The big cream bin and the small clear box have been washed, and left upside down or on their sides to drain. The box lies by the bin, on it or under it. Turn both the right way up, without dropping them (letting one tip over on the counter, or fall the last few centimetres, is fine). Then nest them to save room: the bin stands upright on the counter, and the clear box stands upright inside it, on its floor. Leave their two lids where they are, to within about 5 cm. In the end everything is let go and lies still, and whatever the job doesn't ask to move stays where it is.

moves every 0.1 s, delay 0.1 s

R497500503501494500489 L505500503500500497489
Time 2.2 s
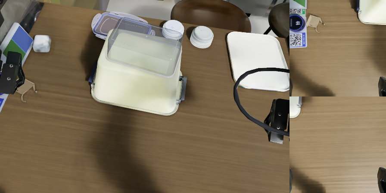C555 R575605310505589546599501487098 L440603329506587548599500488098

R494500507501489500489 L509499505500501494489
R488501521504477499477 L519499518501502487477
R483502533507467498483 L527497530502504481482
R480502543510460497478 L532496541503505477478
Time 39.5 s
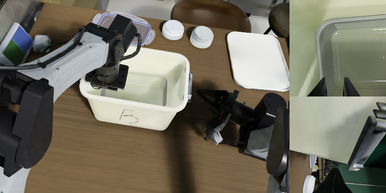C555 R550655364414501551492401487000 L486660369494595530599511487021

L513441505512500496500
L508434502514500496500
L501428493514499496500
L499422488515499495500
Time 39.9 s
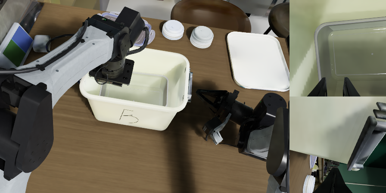C555 R550655364414501551492401487000 L489650367493594534598512487021

L498429485513499494500
L498441484510499495500
L498460490507499496500
L500473496506499497500
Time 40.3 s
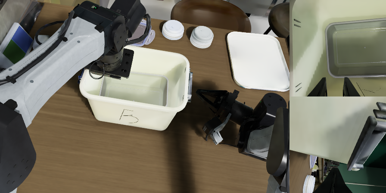C555 R550655364414501551492401487000 L488636362495591541599511488021

L500478499505500497500
L500479500505500497500
L500479500505500497500
L500479500505500497500
L500480500505500497500
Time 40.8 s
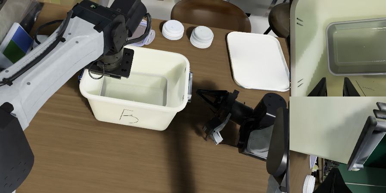C555 R550655364414501551492401487000 L488634362495590542599511488021

L500484500504500498500
L501491501
L501496502
hold
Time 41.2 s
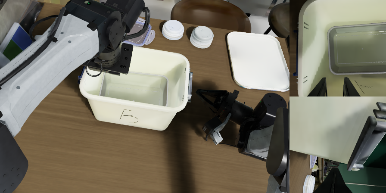C555 R550655364414501551492401487000 L488630362497589545599509489021

hold
hold
L500502500
L500502500
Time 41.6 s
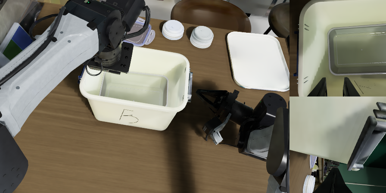C555 R550655364414501551492401487000 L488630362497589546599509489021

L500502500
L500502500
L500502500
L500502500
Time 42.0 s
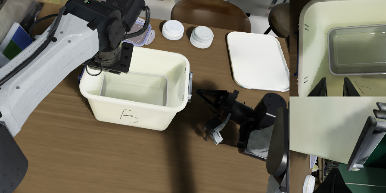C555 R550655364414501551492401487000 L488630362497589546599509489021

L500502500
hold
L500502500
L500502500
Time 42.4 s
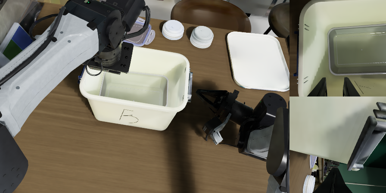C555 R550655364414501551492401487000 L488630362497589546599509489021

L500502500
hold
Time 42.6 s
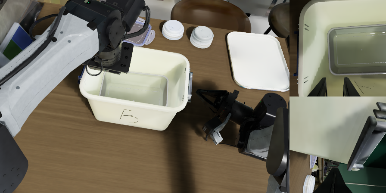C555 R550655364414501551492401487000 L488630362497589546599509489021

done
